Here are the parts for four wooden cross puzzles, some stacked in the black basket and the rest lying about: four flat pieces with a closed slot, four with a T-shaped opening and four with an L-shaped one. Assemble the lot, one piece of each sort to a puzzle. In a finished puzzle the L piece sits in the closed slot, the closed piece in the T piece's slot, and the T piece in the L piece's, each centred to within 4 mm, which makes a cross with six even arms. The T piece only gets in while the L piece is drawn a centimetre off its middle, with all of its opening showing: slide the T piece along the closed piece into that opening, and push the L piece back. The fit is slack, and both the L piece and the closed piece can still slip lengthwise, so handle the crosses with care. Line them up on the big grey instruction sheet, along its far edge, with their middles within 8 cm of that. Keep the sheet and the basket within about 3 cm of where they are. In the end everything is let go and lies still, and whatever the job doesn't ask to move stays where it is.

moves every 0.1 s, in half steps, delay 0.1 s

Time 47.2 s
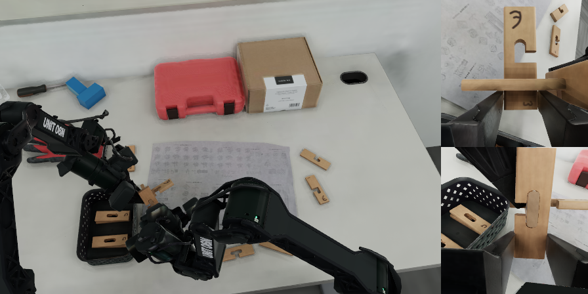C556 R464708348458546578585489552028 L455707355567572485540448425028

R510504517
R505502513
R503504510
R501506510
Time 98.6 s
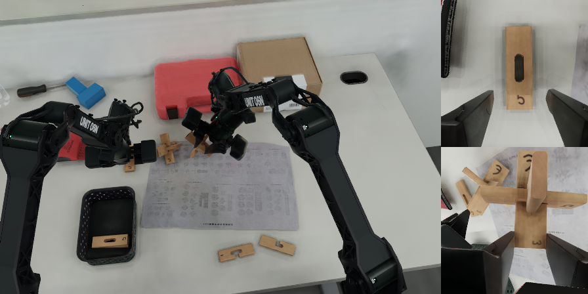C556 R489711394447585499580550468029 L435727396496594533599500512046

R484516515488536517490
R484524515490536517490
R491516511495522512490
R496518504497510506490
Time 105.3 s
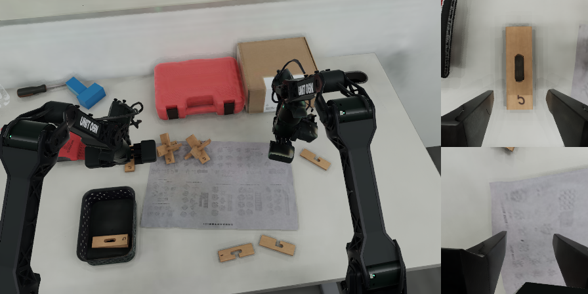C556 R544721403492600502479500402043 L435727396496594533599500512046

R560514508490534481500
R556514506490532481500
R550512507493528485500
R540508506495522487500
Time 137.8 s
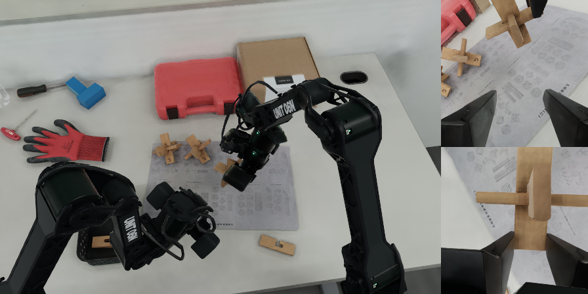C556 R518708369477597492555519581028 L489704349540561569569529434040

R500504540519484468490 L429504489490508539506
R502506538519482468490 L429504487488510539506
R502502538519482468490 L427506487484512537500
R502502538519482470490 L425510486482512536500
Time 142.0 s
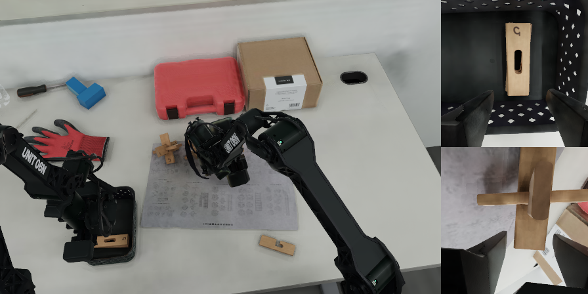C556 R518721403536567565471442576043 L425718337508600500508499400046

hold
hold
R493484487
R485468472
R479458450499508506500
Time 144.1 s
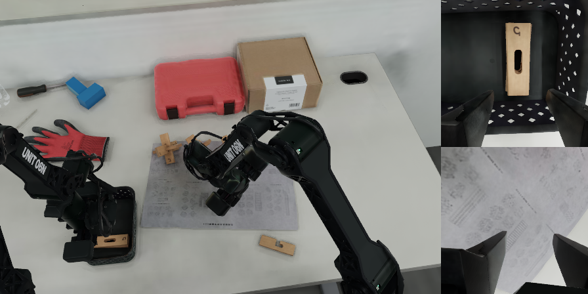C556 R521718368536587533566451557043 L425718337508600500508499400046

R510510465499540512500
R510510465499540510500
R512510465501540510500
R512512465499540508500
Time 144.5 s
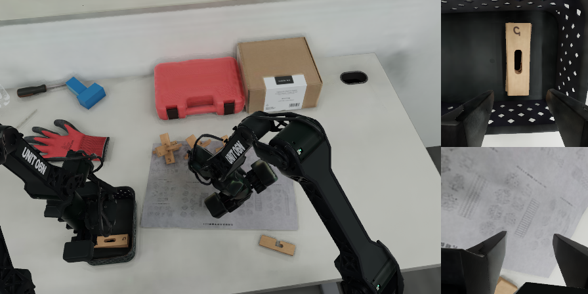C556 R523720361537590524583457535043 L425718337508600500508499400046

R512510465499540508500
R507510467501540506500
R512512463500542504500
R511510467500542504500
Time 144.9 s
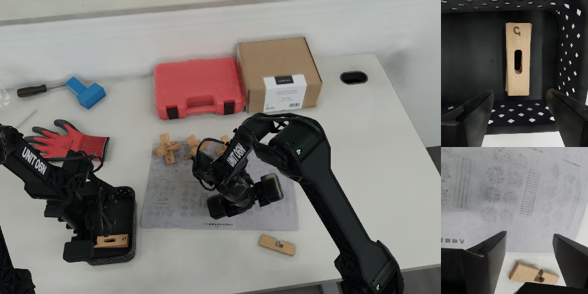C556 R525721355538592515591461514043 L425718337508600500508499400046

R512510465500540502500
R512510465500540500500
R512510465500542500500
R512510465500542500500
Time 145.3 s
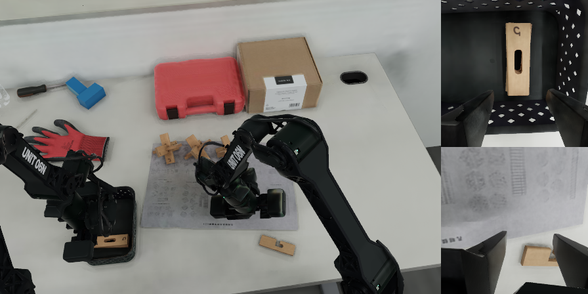C556 R527723348538592504591463483043 L425718337508600500508499400046

R511510467500542498500
R508506481500524498500
R508506483500522498500
R506506480500524498500
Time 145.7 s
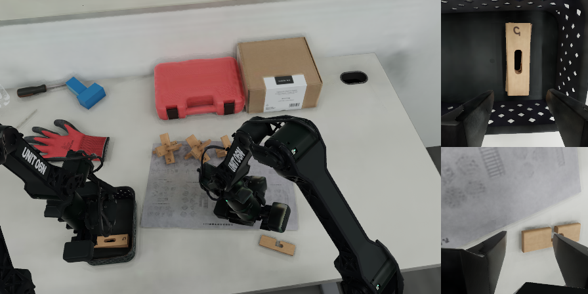C556 R529725343539592495585462463043 L425718337508600500508499400046

R504506478500526496500
R503504486500514498500
R503504490500510498500
R505504488500512498500
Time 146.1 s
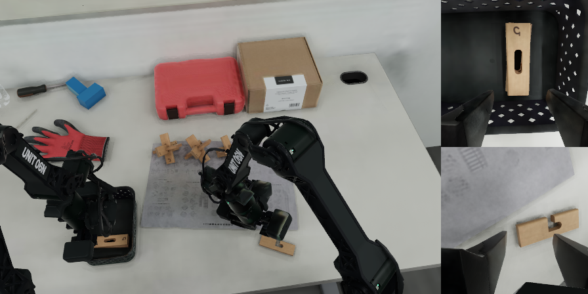C556 R530726340540591490578461451043 L425718337508600500508499400046

R503502488500516498500
R505504486500516496500
R503504486500514496500
R503504490500512498500
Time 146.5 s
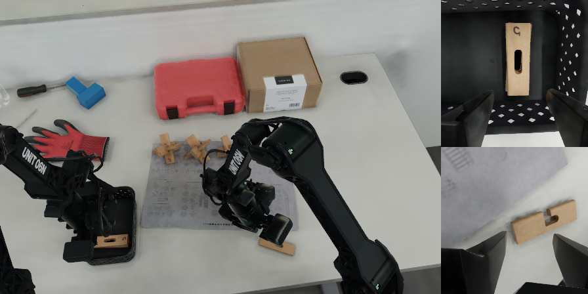C556 R530727338540591487572460443043 L425718337508600500508499400046

R503502494519550494500
R502500498538588486500
R500500500546608482500
R498500500546608484500
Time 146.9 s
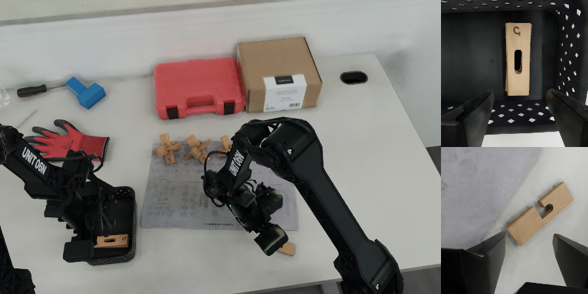C556 R531727336540591485548466419043 L425718337508600500508499400046

R500500500546608482500
R500500498546608482500
R498500500529564491500
R500500500508520497500
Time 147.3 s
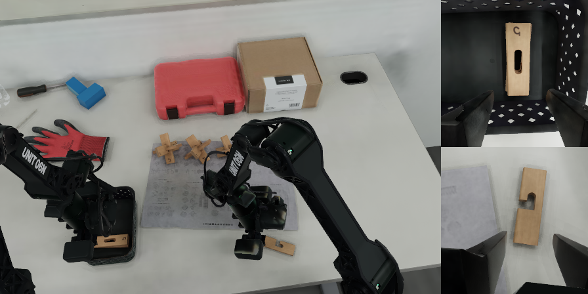C556 R530727337539591485469498405043 L425718337508600500508499400046

hold
hold
hold
hold
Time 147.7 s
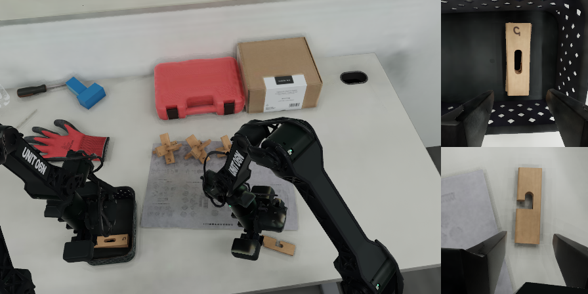C556 R530727337539591485466500406043 L425718337508600500508499400046

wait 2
L500512500
L500524500
R502512500 L500536500500498500500
R504520500 L502536502
R502520500 L502534502
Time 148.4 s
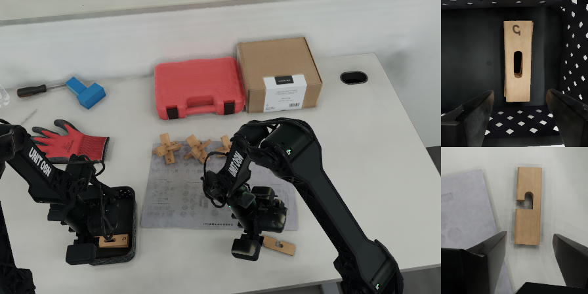C556 R530728337539591485466499406043 L425723337508600500508499400046

R500516500 L500526502
R500512500 L500522500
R500508500 L500514500
R500508502 L500510500
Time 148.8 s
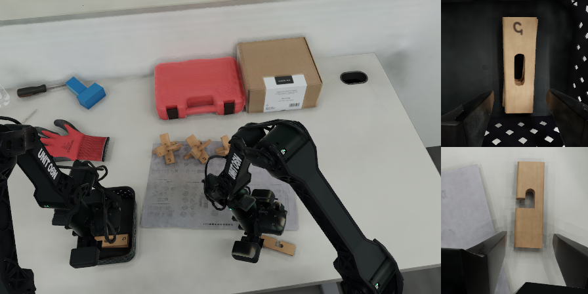C556 R531731337539591485466499406043 L425728337508600500509499400046

R500512502 L500510502
R500512500 L500512502
R500512500 L500512500
R498512502 L500512498
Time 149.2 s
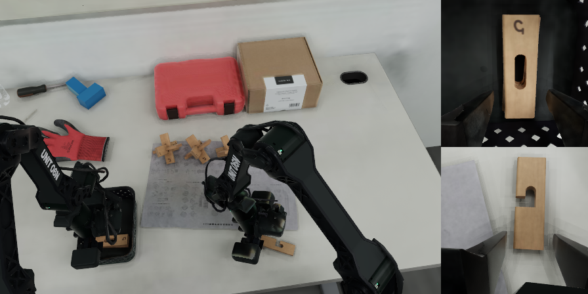C556 R531733337539591485466499406043 L425730337508600500509499400046

R500510502 L500510500
R500504500502502500460 L500506500500500500460
R500500500502502500460 L500502502500500500460
R500500500500500500470 L500500502502500498467
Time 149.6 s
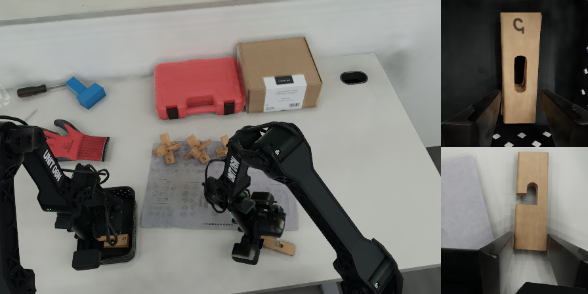C556 R531735337539591485466500406031 L425732337508600500509499400034

R500500500500500500473 L500500500500500500473
R498500500500500500473 L500500500500500500473
R500500500500500500473 L500500500500500500473
hold
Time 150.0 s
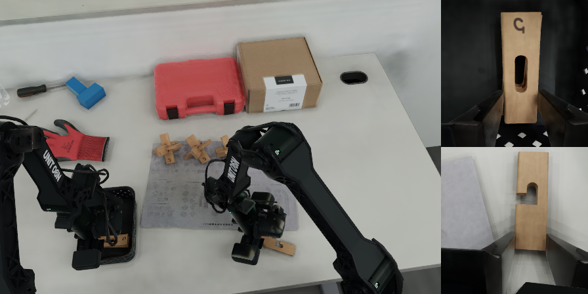C556 R531735337539591485465500406028 L425732337508600500509499400028

hold
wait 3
R500476500 L500490502
R500452500500498502490 L500482500
R494442503497488514490 L500472500
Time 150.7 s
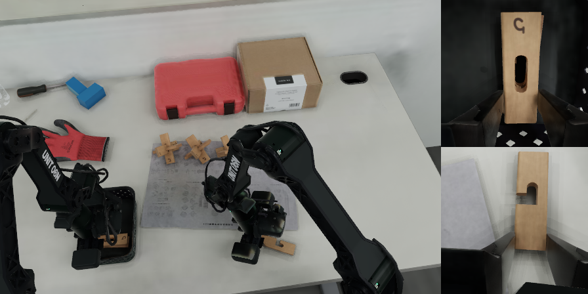C556 R530732337539591486465500406028 L425730337508600501509500400028

R487446505493478525490 L500464498
R483464506493474531490 L502452500
R483478506495472532490 L500446500
R489492505485438525490 L506442501498498498490
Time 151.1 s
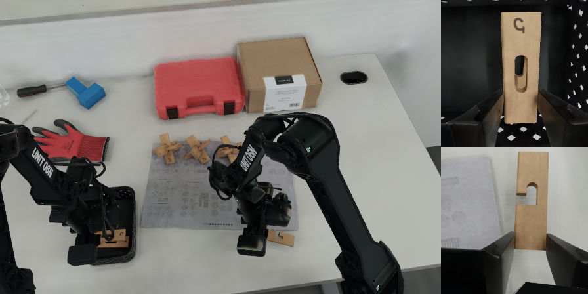C556 R528723338525596486479491403028 L425722337508600501509500400028

R496496502478402518490 L512440503496496496490
R500500500476384516490 L521450508493492491490
R500500502476384516490 L529462511489488487490
R493496505486420521490 L533472513487484487490
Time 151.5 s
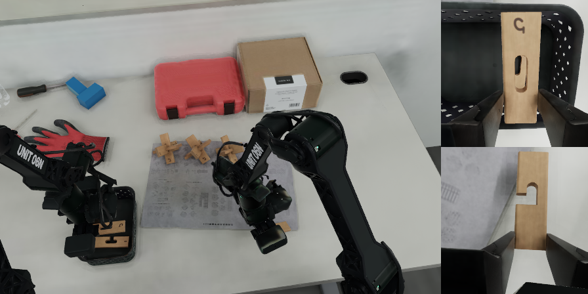C556 R528722338521597486544478413028 L428712338512599497513495401028

R487492507495454526490 L533476513489484487490
R485490507501472528490 L533482513487486489490
R483490506503472528490 L531484513487486489490
R485492507505468529490 L531484513487486489490
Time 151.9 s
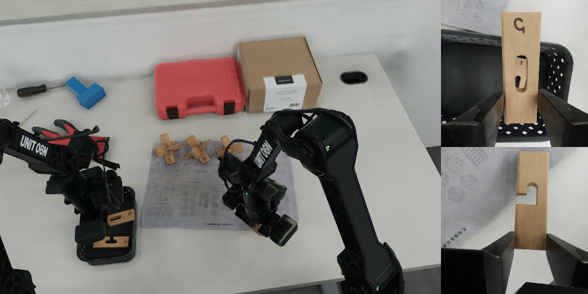C556 R526721338509599488575485435028 L434708341521597491522486404028

R485492509507468529490 L531486509485486488490
R485490507507468527490 L533486511487486491490
R485490507510470525490 L531486511487486491490
R485490507512470525490 L531486511485486490490
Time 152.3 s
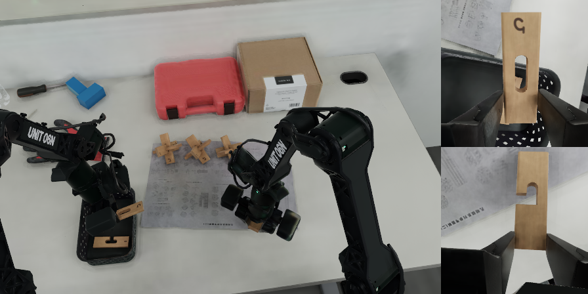C556 R524719340494599492587501450028 L440705343528595484530476408028

R485490507514468525490 L531486513483486490490
R485490507516468524490 L531486511483486492490
R485490507516468522490 L531488511485486492490
R485490507518470522490 L531486511485486492490
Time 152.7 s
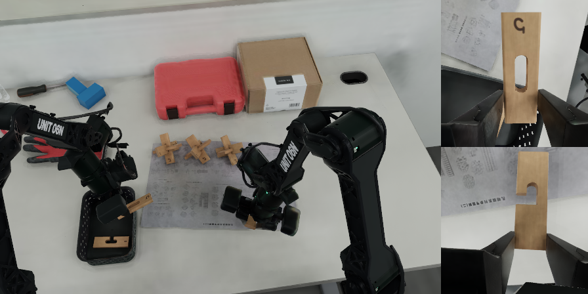C556 R521717341477597498594522474028 L447703345536590477538463415028

R485490507518470522490 L529488511483486492490
R485490509520470520490 L529486511483488492490
R485490507522470520490 L529486511483488492490
R487492507522470518490 L529486511484488494490
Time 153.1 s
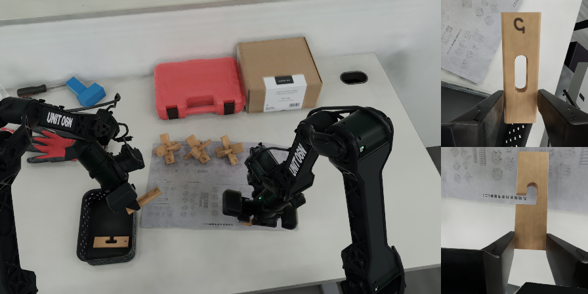C556 R518716342462593503593538497028 L452700348543585471543452424028

R487490507524470519490 L531486511482486494490
R487490507524470517490 L529488509482486494490
R487492505526472517490 L529488511482488494490
R487492505526472517490 L529488511482488496490
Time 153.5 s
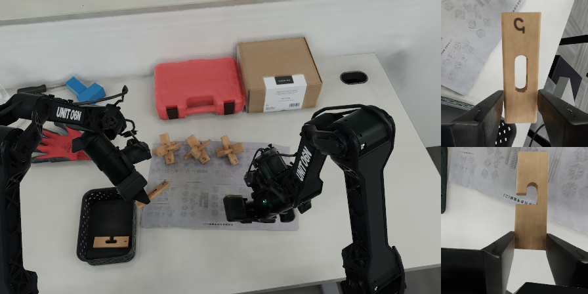C556 R516714344450586509585547523028 L458698350550580465548442434028

R487490505527472515490 L529486511482488496490
R487490507529474513490 L527486509480488496490
R487492507531474513490 L529486511482488496490
R489492505531474513490 L529488511480488496490
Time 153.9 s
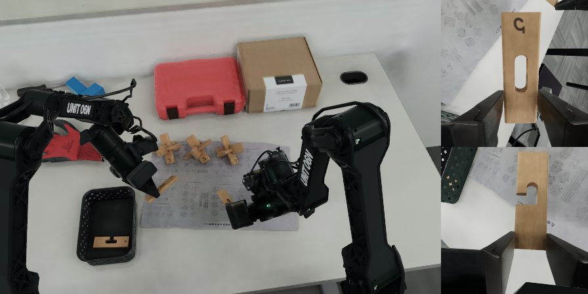C556 R513713345439578514573549547028 L464695352555573460551433447028

R489490505531474513490 L529488511480488496490
R487490505531476511490 L527488511480488496490
R487492505531476511490 L529488511482488498490
R487492505533476509490 L529488509480488498490
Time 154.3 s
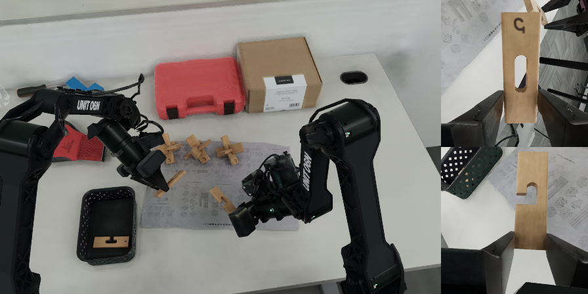C556 R511711346430569518559542569028 L470693354560567456554425460028

R489492507535478510490 L529488509480490498490
R489492505535480510490 L531488509480490498490
R489492505533478509490 L533492507480488498490
R490492503533478507490 L538496506480488498490
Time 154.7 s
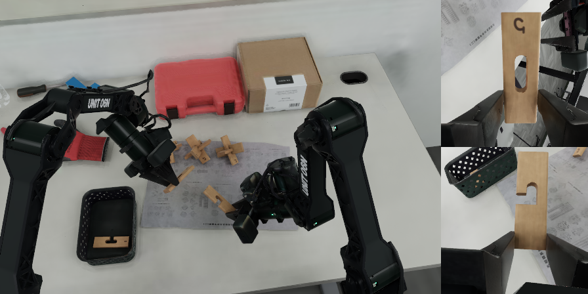C556 R509710347423560521546529584028 L475691356564560452555421473028

R489492505533482507490 L536496506482490500490
R494494503522488504490 L524498502488494501490
R498498502510496501490 L518504498494498499490
L519508496
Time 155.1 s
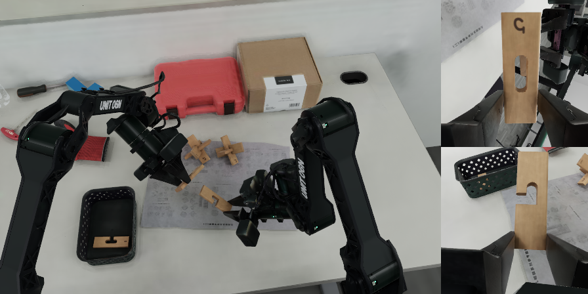C556 R507708348417551523534513593028 L482691356567554450557418488028

L517508496498498500490
L515506495
L512504497496498500490
L510504499
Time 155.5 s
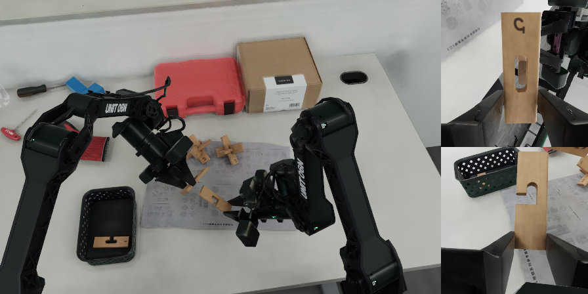C556 R507708349417551523534511594028 L484692356568554450556418489028

L510504497
L510504497
L508504499
L504502498
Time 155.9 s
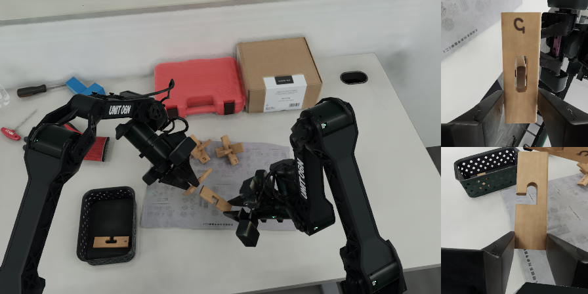C556 R507708349417551523534511594028 L487693355568553449556418490028

hold
hold
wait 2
L502504496498498500490
L505506490496498498490
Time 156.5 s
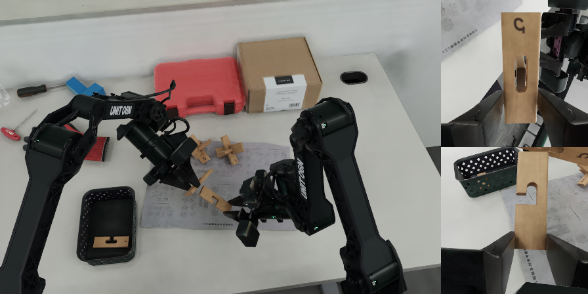C556 R507708349417551523534511593028 L487694355568553449556418490028

L505508490
L507506491
L503502490
L501498490
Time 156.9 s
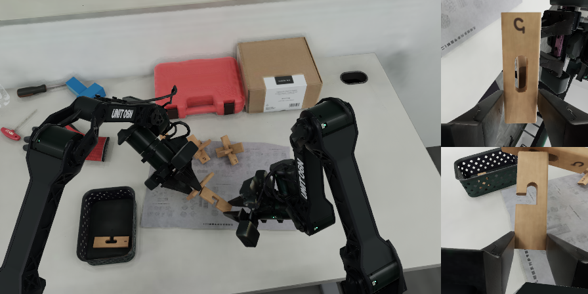C556 R507708348418552523534512593028 L488695353569552449556417492028

L501494488
L501494490
L501496490502496500490
L501496490504494498490
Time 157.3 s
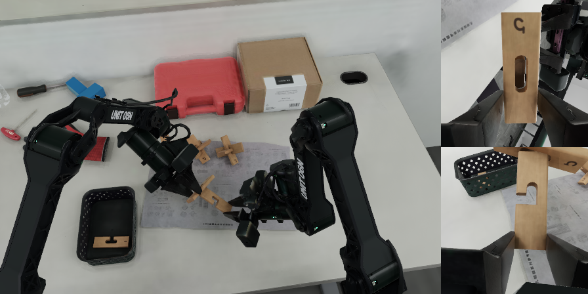C556 R507708348417552523533512593029 L488694351569552449556417492028

L505500492510486497490
L507504495516480498490
L509508493514478497490
L509508495515480495490
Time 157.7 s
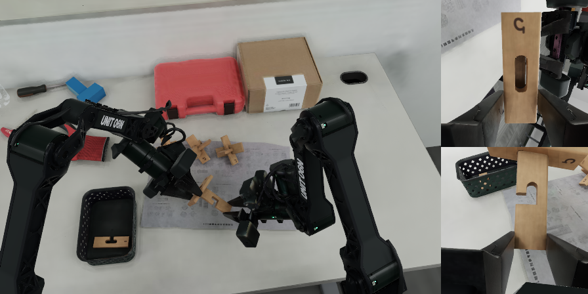C556 R506708348417551523533512594029 L489695350575554461556418492028

L507506495512482497490
L506506499506488499490
L508508503
L506504503
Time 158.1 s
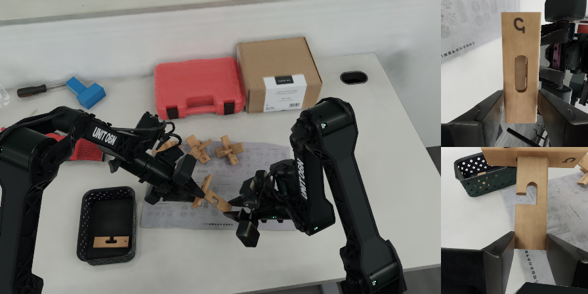C556 R507708348418552523534512593029 L490696349579555473556417493028

hold
hold
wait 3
L511508495
L521518490
